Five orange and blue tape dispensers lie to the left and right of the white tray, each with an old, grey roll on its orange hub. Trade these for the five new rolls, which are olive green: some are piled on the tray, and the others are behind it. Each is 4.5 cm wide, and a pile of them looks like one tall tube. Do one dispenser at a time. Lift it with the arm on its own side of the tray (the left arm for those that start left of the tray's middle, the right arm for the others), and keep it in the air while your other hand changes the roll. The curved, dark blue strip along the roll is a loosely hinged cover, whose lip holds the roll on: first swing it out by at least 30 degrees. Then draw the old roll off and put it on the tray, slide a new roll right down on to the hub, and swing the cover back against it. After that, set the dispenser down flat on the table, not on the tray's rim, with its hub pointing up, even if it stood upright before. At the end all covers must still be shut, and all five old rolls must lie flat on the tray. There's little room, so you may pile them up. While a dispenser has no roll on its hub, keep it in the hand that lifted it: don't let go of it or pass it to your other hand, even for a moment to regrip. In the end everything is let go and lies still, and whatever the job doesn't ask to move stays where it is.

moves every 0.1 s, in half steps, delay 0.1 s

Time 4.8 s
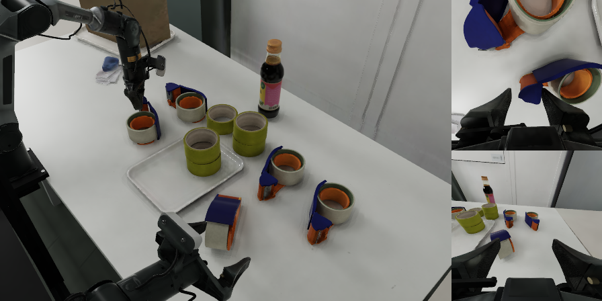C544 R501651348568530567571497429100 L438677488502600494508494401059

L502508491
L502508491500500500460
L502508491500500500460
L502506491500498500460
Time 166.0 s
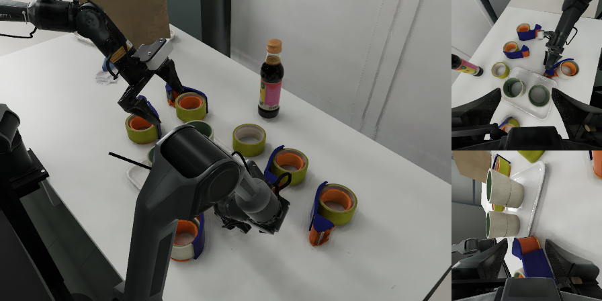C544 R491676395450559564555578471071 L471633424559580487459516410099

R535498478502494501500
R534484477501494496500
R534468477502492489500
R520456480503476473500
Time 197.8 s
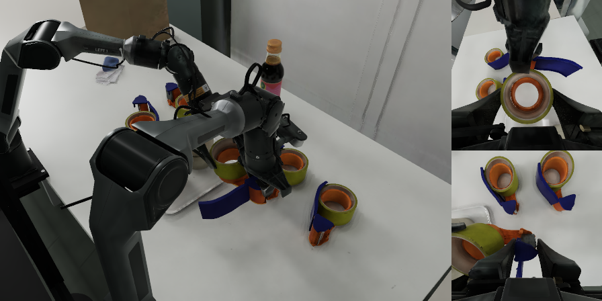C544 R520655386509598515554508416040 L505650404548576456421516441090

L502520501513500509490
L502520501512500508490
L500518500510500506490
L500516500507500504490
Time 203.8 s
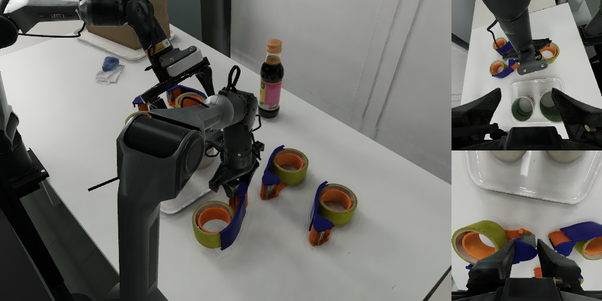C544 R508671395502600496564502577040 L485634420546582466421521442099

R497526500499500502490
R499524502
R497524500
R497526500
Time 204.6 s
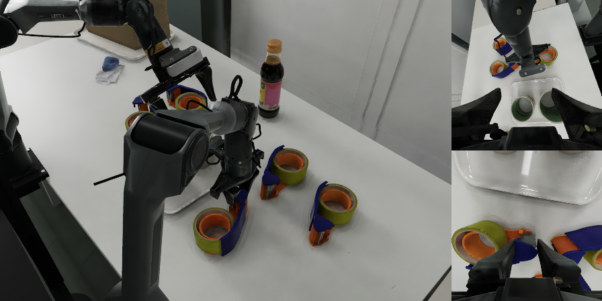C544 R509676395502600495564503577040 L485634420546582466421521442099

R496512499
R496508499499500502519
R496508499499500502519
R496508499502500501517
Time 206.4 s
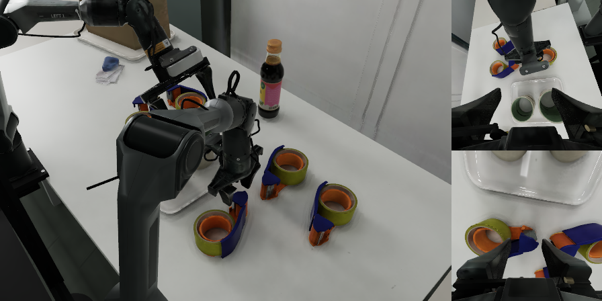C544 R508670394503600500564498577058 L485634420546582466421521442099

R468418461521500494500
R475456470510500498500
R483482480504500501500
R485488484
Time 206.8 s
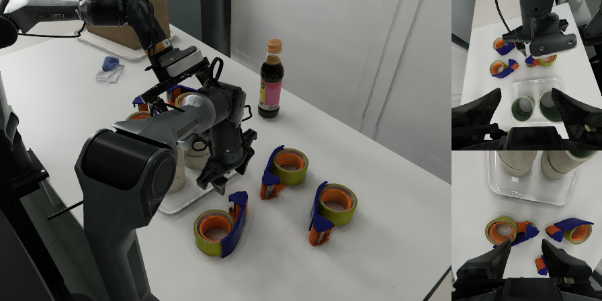C544 R504657390506599511564488576058 L485634420546582466421521442099

R485488484503500500500
R486486485
R491488489
R493490496
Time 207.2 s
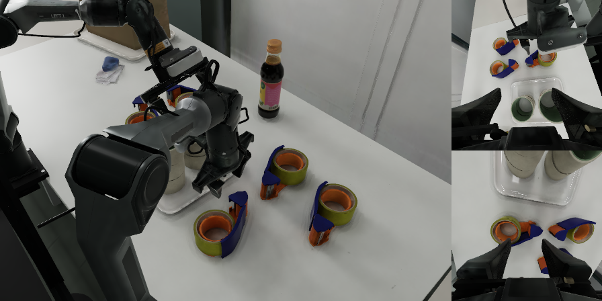C544 R502656387506599512564488576058 L485634420546582466421521442099

R494492498
R496494499
R494494500
R494494500
R496494499
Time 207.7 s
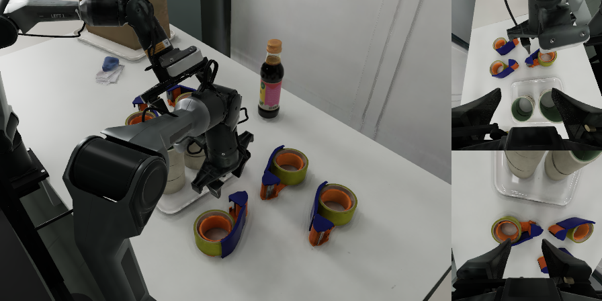C544 R502656387506599512564487576058 L485634420546582466421521442099

R498496499
hold
hold
hold
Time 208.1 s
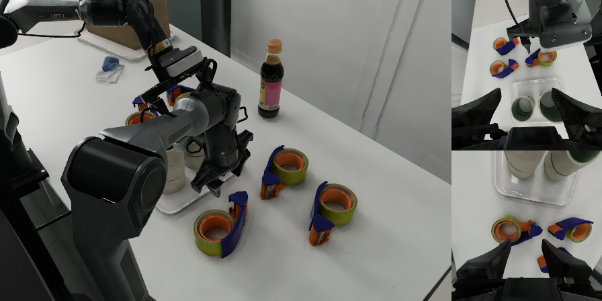C544 R502655387506599513564486576058 L485634420546582466421521442099

hold
hold
hold
hold
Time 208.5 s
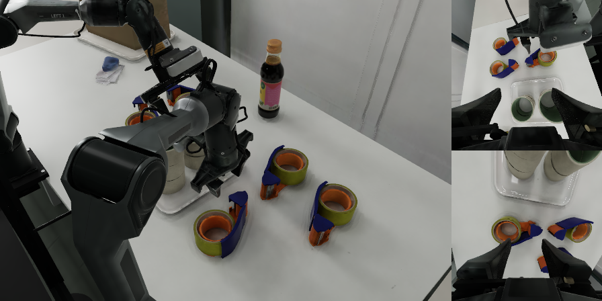C544 R501655387506599513564486575058 L485634420546582466421521442099

hold
hold
hold
hold
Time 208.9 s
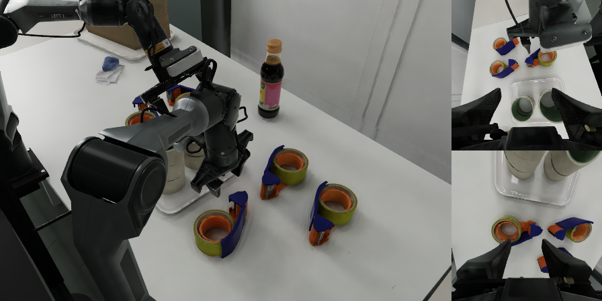C544 R501655387506599513564486575058 L485634420546582466421521442099

hold
hold
hold
hold
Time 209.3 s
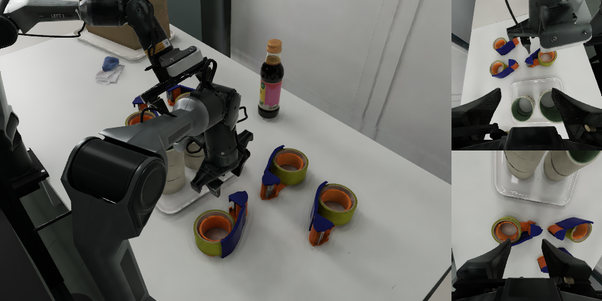C544 R501655387506599513564486575058 L485634420546582466421521442099

done
